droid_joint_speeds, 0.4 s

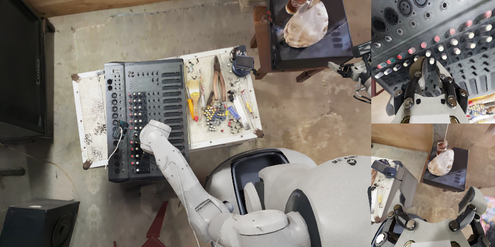R joints -100 -77 94 -127 -77 -4 64, 457 -247 237, 82 11 -57, 14 -99 2, 126. L joints 91 -75 -109 -82 72 35 -70, 351 528 46, 18 29 -94, 85 -53 0, 17. Camera 210 382 1275, 12 -3 -99, -21 -98 0

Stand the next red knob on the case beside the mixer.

[0.00, 0.00, 0.00, 0.00, 0.00, 0.00, 0.00, 0.00, 0.10, 0.09, -0.07, -0.21, -0.01, -0.01, -0.25, 0.87]
